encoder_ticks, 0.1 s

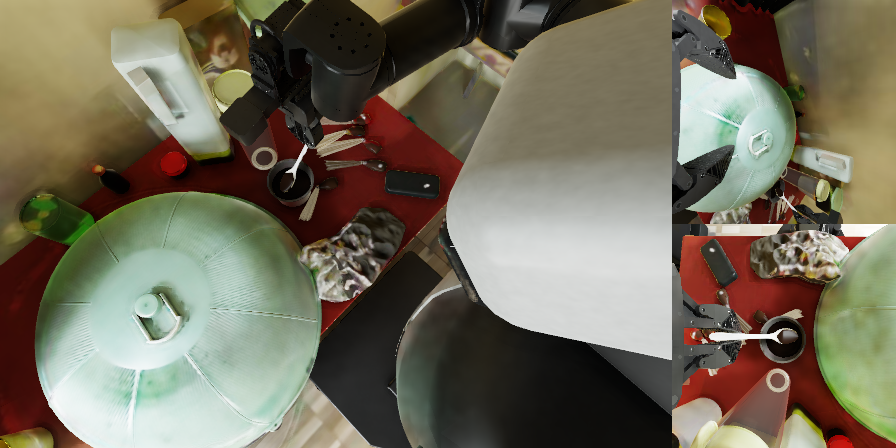R joints -78 -28 86 -109 24 73 99, 441 -84 146, 0 -3 -100, 99 12 0, 9. L joints 24 25 71 -152 -5 76 -96, 268 447 287, 75 -31 -58, -38 -93 1, 92. Camera 143 135 743, 22 -22 -95, -71 -71 0
1160,1735,3022,810,2319,2883,3177,9,2318,2337,2861,324,1986,2915,954,92

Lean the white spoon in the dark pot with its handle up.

1136,1749,3040,825,2292,2878,3160,0,2318,2337,2861,324,1986,2915,954,92
